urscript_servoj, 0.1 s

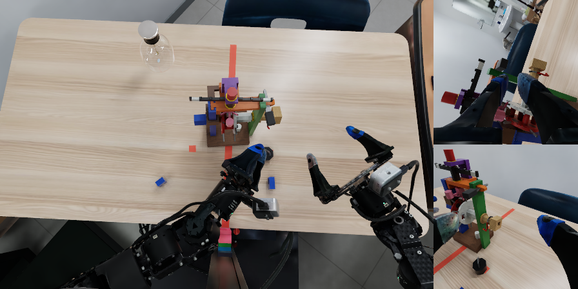R joints -26 52 -7 89 32 26 38, 277 -198 230, 81 59 0, 59 -81 -1, 92. L joints 3 -20 56 100 60 14 19, 259 -66 213, 83 -56 -5, -27 -31 -91, 12. Camera 143 19 762, 22 1 -98, 6 -100 0
servoj([-0.4569, 0.9126, -0.1211, 1.5592, 0.5596, 0.4519, 0.6605]) # right
rq_move(2) # right
servoj([0.0604, -0.3498, 0.9769, 1.7470, 1.0492, 0.2497, 0.3289]) # left
rq_move(222) # left

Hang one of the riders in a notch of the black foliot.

rq_move(1) # right
servoj([0.1028, -0.6732, 0.8445, 1.8608, 0.6417, 0.2064, 0.0693]) # left
rq_move(205) # left
